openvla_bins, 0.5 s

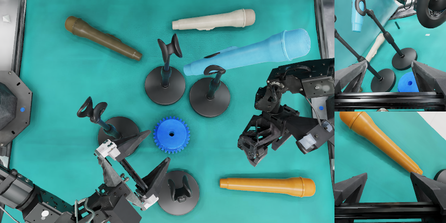R 228 100 694, 9 77 64, -80 44 -41, 69. L -23 76 601, 73 -62 28, 53 78 35, 70. Camera 798, -1 -20 -98

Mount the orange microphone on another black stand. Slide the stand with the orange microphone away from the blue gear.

137 150 127 159 111 64 255 88 145 143 105 151 80 255
